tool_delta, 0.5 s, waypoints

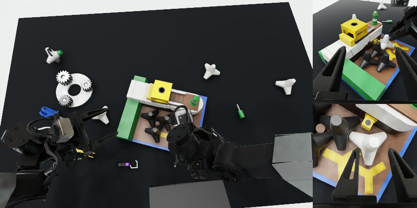R 90 603 116, -5 76 65, 96 -15 25, 35. L -128 498 107, 89 9 44, 44 3 -90, 63. Camera 677, 0 95 30, 100 0 0

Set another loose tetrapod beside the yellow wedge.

R540645483460505549499 L500500500500500500501
